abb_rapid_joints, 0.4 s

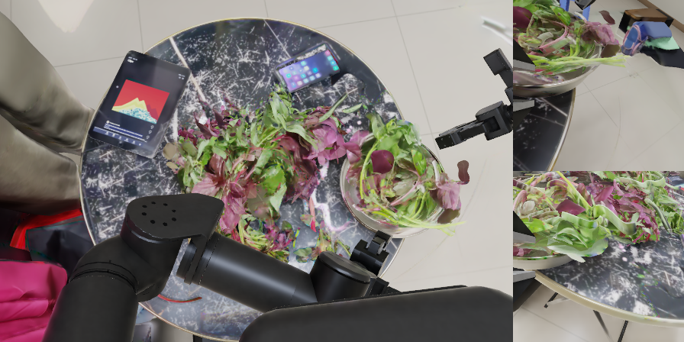R joints -47 -41 57 -33 -28 37 84, 425 -376 86, -9 71 -70, 44 -60 -66, 29. L joints -51 1 -115 -108 25 65 25, 219 -197 86, 43 -58 -69, -70 27 -66, 30. Camera 165 58 909, 27 -3 -96, -10 -100 0
T_ROB_R: MoveAbsJ [-47.2,-40.7,57.2,-33.3,-27.6,36.9,83.6], vmax, fine, tool0;
T_ROB_R: g_MoveTo 28.6;
T_ROB_L: MoveAbsJ [-50.9,1.3,-114.9,-107.8,24.7,65.3,24.8], vmax, fine, tool0;
T_ROB_L: g_MoveTo 30.2;

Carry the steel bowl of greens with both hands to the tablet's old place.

T_ROB_R: MoveAbsJ [-45.7,-39.0,56.8,-32.7,-28.3,36.5,81.6], vmax, fine, tool0;
T_ROB_R: g_MoveTo 18.9;
T_ROB_L: MoveAbsJ [-48.8,0.7,-114.8,-102.6,18.5,62.1,19.7], vmax, fine, tool0;
T_ROB_L: g_MoveTo 23.5;
